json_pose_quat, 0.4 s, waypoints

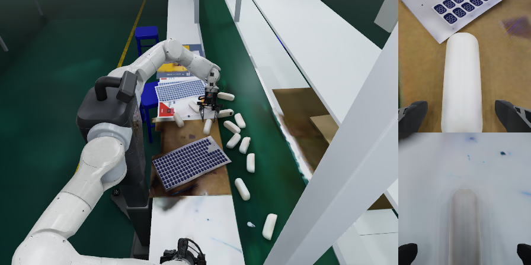R 221 -368 70, 11 59 -80, 98 -18 1, 82. L 374 364 36, -15 -58 -80, -96 26 -1, 57. Camera 245 -683 995, 5 70 -71, 100 -7 0
{"right": {"position": [0.221, -0.368, 0.070], "rotation": [0.201, -0.726, -0.609, -0.246], "gripper": 0.082}, "left": {"position": [0.374, 0.364, 0.036], "rotation": [0.251, 0.574, -0.754, 0.196], "gripper": 0.057}}

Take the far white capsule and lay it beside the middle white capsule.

{"right": {"position": [0.221, -0.368, 0.069]}, "left": {"position": [0.371, 0.355, 0.023], "rotation": [0.251, 0.574, -0.755, 0.192], "gripper": 0.047}}
